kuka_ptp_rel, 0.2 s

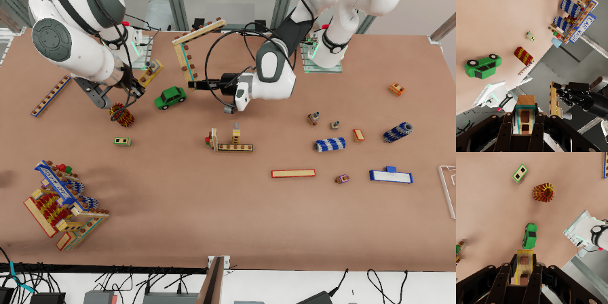R joints 33 -1 -8 -116 10 95 72, 389 -290 310, -39 2 -92, -71 -65 28, 31. L joints -33 21 -15 -118 -108 126 9, 353 -108 272, -16 -96 -22, 63 -27 73, 32. Camera 839 24 935, -32 0 -95, -1 100 0

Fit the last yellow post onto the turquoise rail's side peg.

R: PTP_REL {A1 0.91, A2 2.02, A3 0.75, A4 3.80, A5 1.64, A6 -3.47, A7 5.06}
R: GRIP(0.1)
L: PTP_REL {A1 0.05, A2 0.05, A3 -0.08, A4 0.28, A5 0.81, A6 0.21, A7 -0.66}
L: GRIP(0.0)
